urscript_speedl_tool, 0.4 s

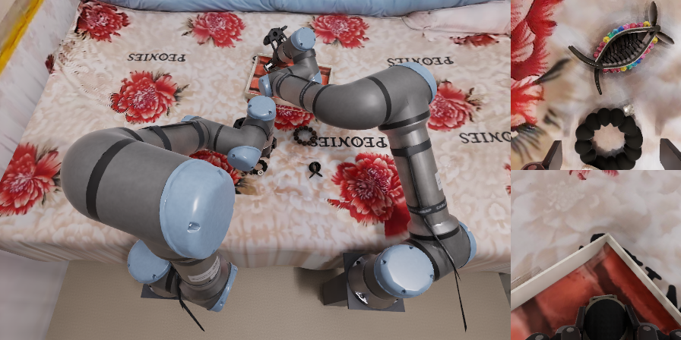R 63 901 975, -32 81 49, 76 -9 64, 38. L 10 901 488, -2 100 0, 69 1 73, 86. Camera 932, 0 89 46, 100 0 0

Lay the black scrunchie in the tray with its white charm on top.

speedl(in_tool([-0.001, 0.001, -0.031, 0.00, 0.00, 0.00]), a=5) # right
rq_move(70) # right
speedl(in_tool([0.001, 0.001, -0.001, 0.00, 0.00, 0.00]), a=5) # left
rq_move(121) # left
